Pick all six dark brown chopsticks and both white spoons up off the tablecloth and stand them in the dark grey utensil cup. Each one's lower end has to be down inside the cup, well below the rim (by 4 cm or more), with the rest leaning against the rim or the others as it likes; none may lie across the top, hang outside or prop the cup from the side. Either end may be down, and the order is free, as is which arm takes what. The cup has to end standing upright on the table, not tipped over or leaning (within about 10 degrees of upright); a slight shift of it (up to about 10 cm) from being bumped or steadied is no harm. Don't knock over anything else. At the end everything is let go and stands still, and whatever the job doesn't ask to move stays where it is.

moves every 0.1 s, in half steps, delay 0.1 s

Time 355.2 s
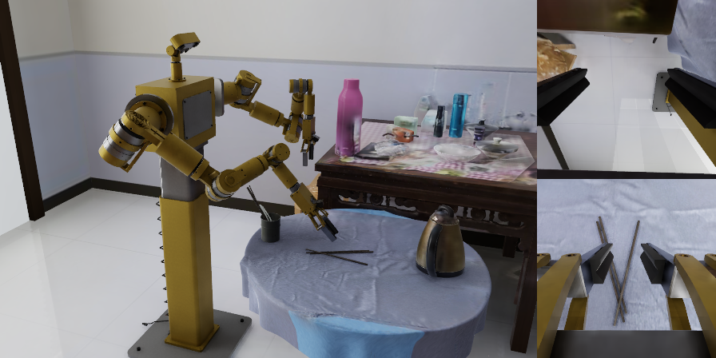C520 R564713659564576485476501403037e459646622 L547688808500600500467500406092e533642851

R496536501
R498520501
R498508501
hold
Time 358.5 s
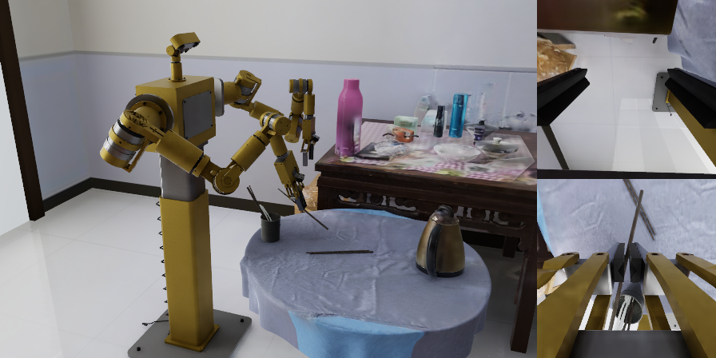C520 R528683680529592525455536418005e464638621 L547688808500600500467500406092e533642851

R407444561536512540496
R401456568535514543496
R399468568533512545496
R409476560528508543496
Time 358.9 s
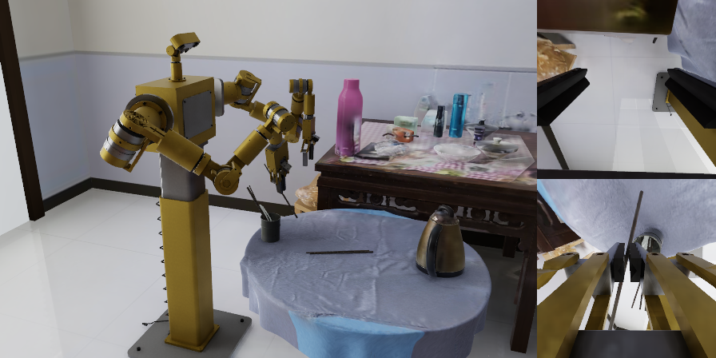C520 R507673694503588547435538434005e465637626 L547688808500600500467500406092e533642851

R422482549522508537496
R447488536516506526496
R466494525511502517496
R483498511505500507496
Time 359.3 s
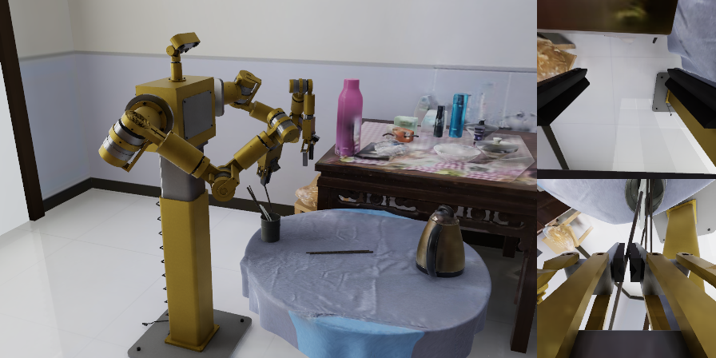C520 R495670702487581558425531441005e463640630 L547688808500600500467500406092e533642851

R494500502e501500491
Re502498489
hold
hold
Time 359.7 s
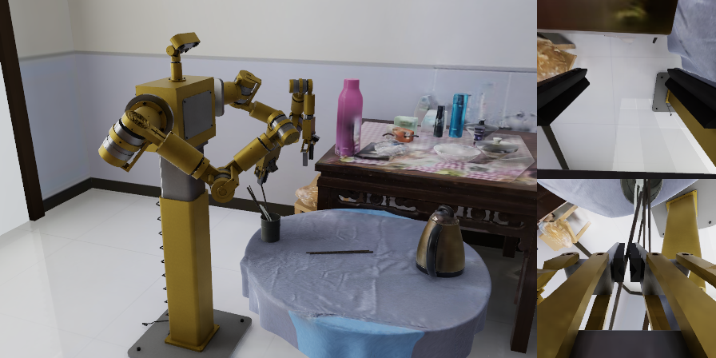C520 R493671702486580558425530441005e462641630 L547688808500600500467500406092e533642851

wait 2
R504510499
R505520496
R508538493
R509552490
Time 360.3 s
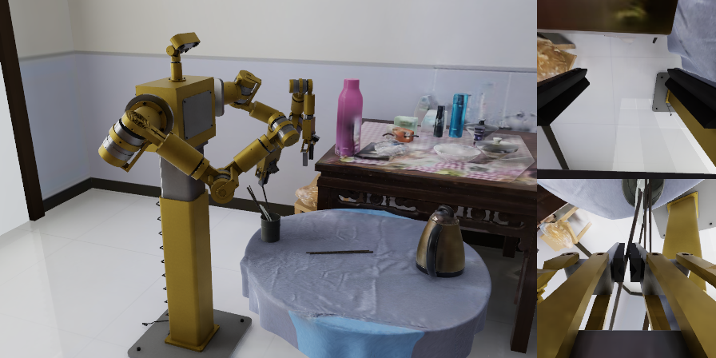C520 R495674702487580559426532441005e461643628 L547688808500600500467500406092e533642851

R509562488
R510568486
R510564486e487522475
R509558488e490518478
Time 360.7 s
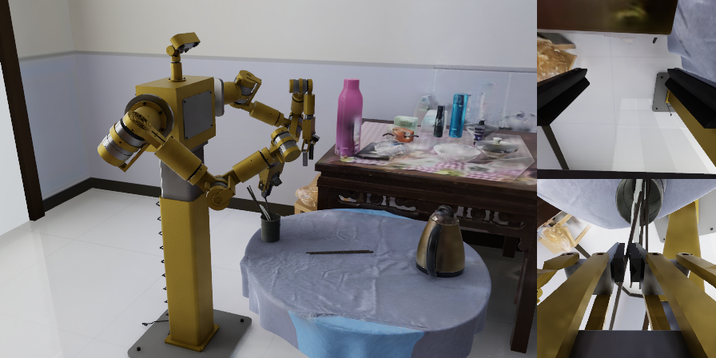C520 R498687699487580559426531441005e459648625 L547688808500600500467500406092e533642851

R507542489499502503496
R504528492
R501516496500500500515
R499506498500500500515
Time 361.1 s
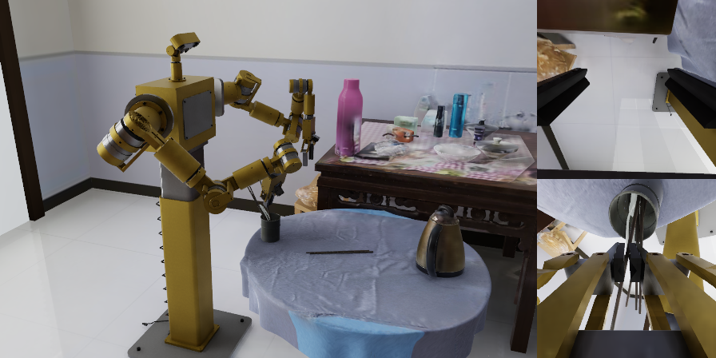C520 R499693698486580559425530441007e457650623 L547688808500600500467500406092e533642851

R500502500500500500512
hold
hold
hold
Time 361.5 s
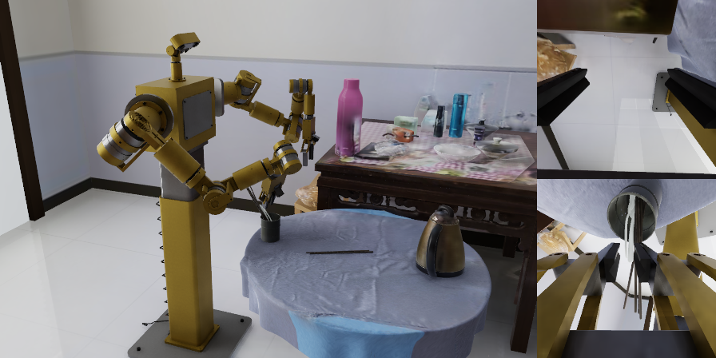C520 R499693698487580559425531441018e457650622 L547688808500600500467500406092e533642851

R505492490500500500505
R512484481500500500505
R529474464499498496512
R544466450497496491510
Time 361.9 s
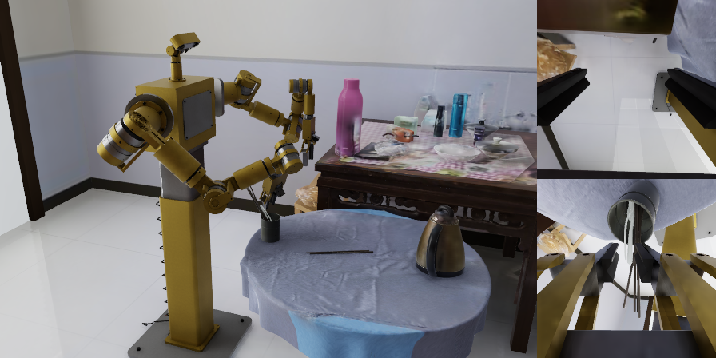C520 R502691694487580558426531440026e459648621 L547688808500600500467500406092e533642851

R574484446487488471511
R596508448479480454507
R600524453473474448506
R601534457470472445500
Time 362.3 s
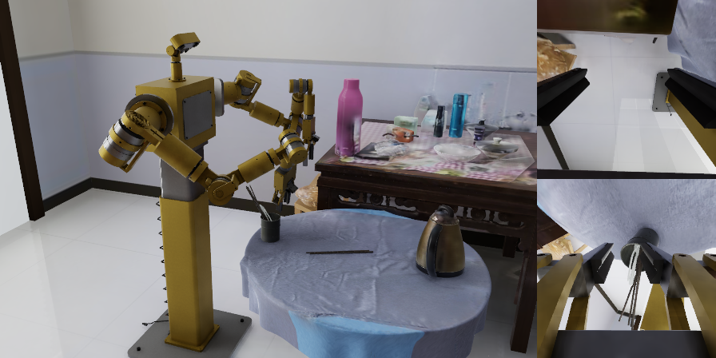C520 R520692684504589546447541426037e463642616 L547688808500600500467500406092e533642851

R600536460465470449500
R598538460461468450500
R598536460458468454500
R596538461453468457500
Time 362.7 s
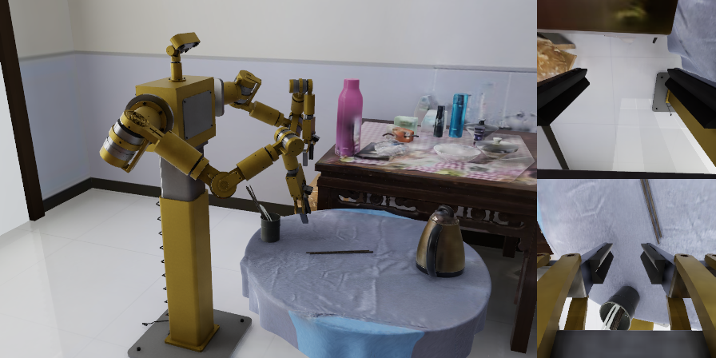C520 R543700674532592524483530406038e463640616 L547688808500600500467500406092e533642851

R590542467454472466500
R583548470455474469500
R547552487474484482500
R514560497490494495500
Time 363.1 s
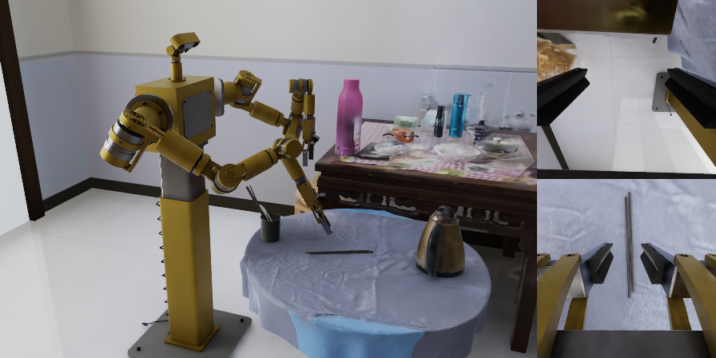C520 R561709668551586504504503400038e463640619 L547688808500600500467500406092e533642851

R503552497
R498538501
R498518501
R496506501
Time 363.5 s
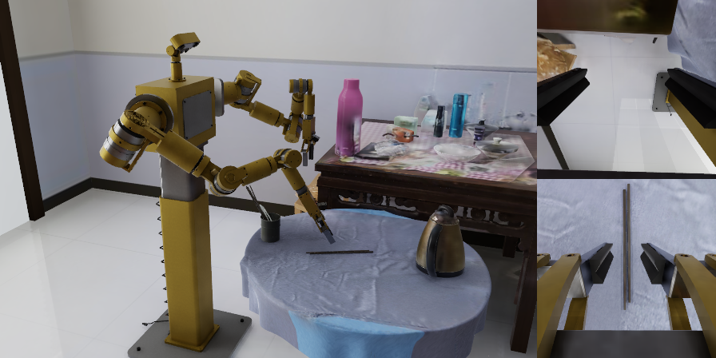C520 R561717668550586503504501400038e462642621 L547688808500600500467500406092e533642851

hold
hold
R500510500500500500495
R500518500500500500495
R498532501
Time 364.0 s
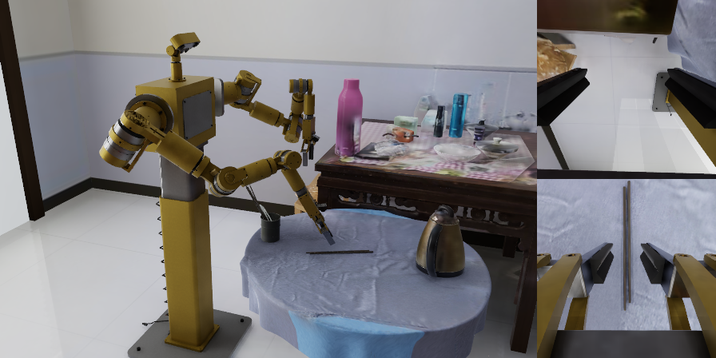C520 R561719668551586503504501400033e461643621 L547688808500600500467500406092e533642851

R498542501
R496542501
R496538501
R496528501
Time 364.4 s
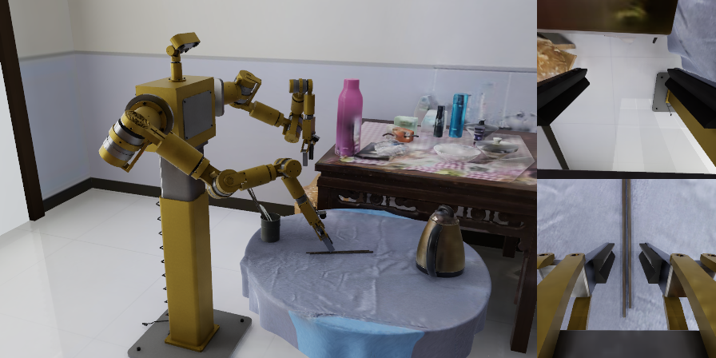C520 R561727668551586503504501400033e460645622 L547688808500600500467500406092e533642851

R496518501
R498508501
hold
hold
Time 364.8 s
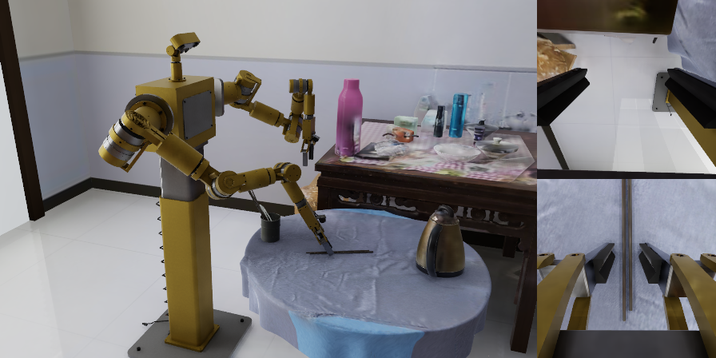C520 R561729668550586503504501400033e460646623 L547688808500600500467500406092e533642851

hold
R500502500
R500506500
R500504500500498500467
R500502500500498500467
R499500498500500500480
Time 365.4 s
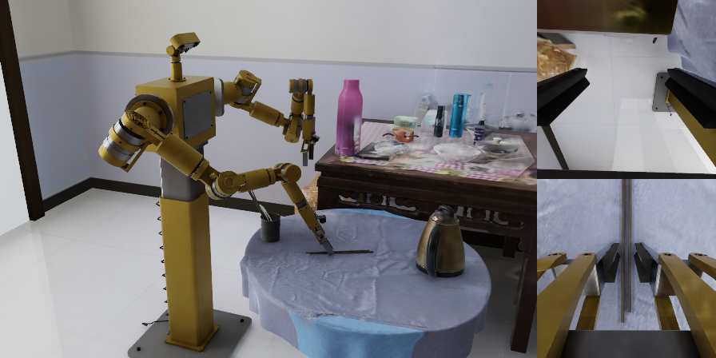C520 R561729667551586503505500400009e459646623 L547688808500600500467500406092e533642851

R495508498500500500492
R497502497500500500492
R499500498500500500492
hold
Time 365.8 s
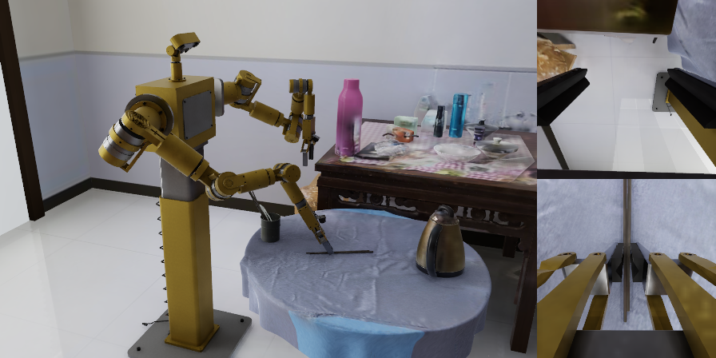C520 R561730667551586503506500400009e459646622 L547688808500600500467500406092e533642851

hold
R500488500
R501474497
R500448500502502499492
R499430503
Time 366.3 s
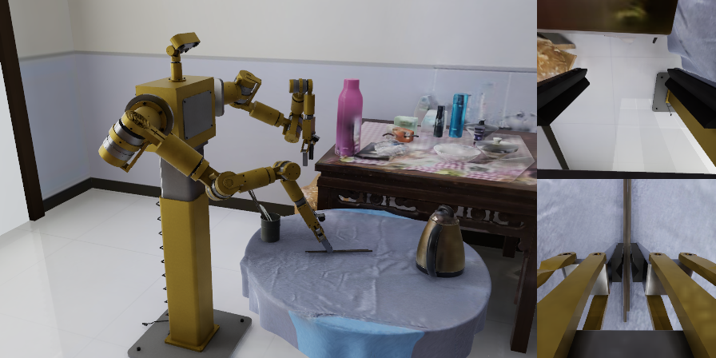C520 R559725667550587503505501400009e460645621 L547688808500600500467500406092e533642851

R483414511512506504492
R466406519523514511492
R454406525531520516492
R442408534537522519492
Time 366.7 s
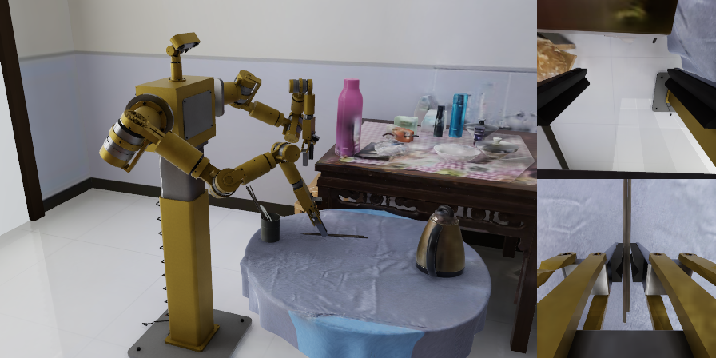C520 R551707672543590513494517402009e462641617 L547688808500600500467500406092e533642851

R436408534536524523492
R434410534535524526492
R433414537534524528492
R429418538534526530492
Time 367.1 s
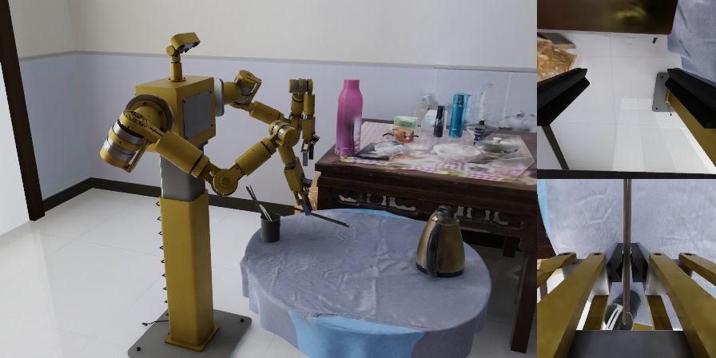C520 R535688679528591530470538412009e465638616 L547688808500600500467500406092e533642851

R426422542534528535492
R423428545535526538492
R416434549535528543492
R409444550532528548492
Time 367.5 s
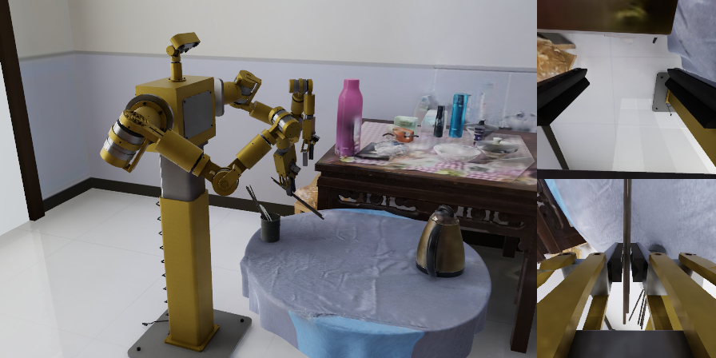C520 R517672689510586549439544434009e465637620 L547688808500600500467500406092e533642851

R408456552529526551492
R408464552526526554492
R421470546521520548492
R434476536516514539492
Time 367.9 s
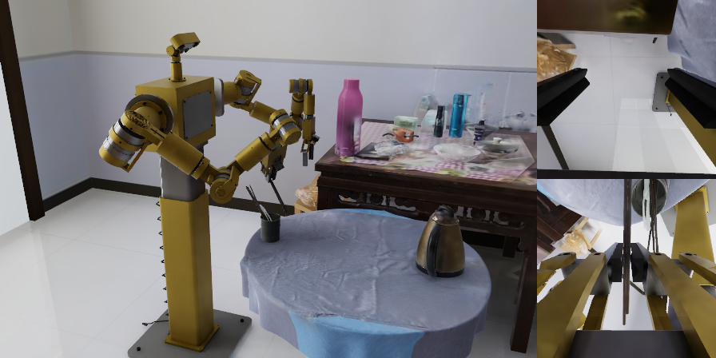C520 R498664699489575565414526456009e464640627 L547688808500600500467500406092e533642851

R454484525510508528492
R471490519507506519492
R486494509503504509492e498506490
R497500503e500502483
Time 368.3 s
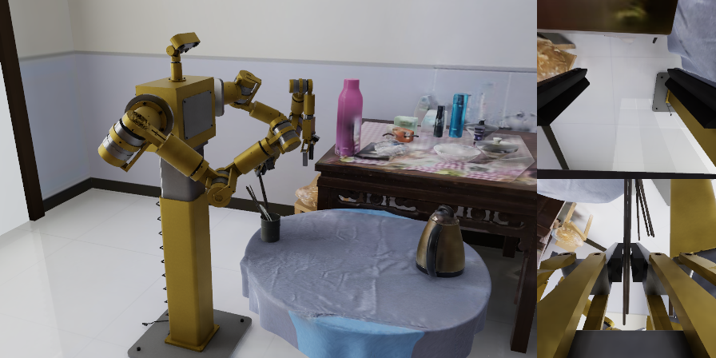C520 R490661704481568571409515461009e462642630 L547688808500600500467500406092e533642851

R502504495
hold
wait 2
R504512499
R505522496
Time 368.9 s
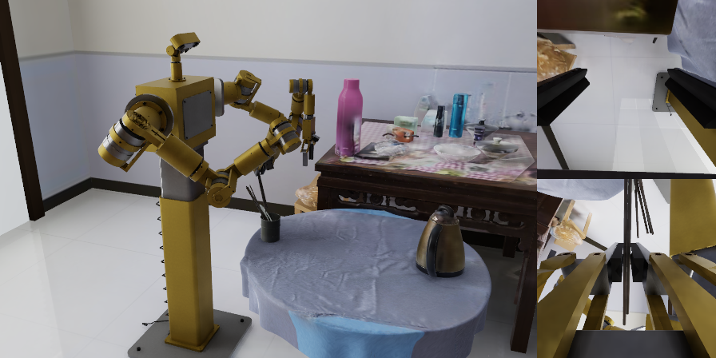C520 R491662703481569570409515461009e461644628 L547688808500600500467500406092e533642851

R508538493
R510554492
R511562490e485526471
R512566487e485526471
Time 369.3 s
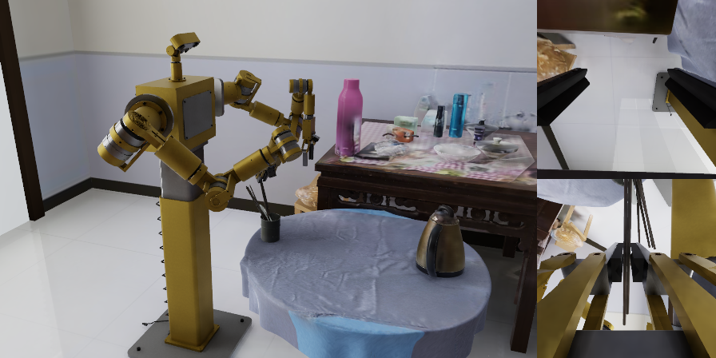C520 R494672702482569570409516461009e460647625 L547688808500600500467500406092e533642851

R511566483
R510560488
R508542493
R504528494
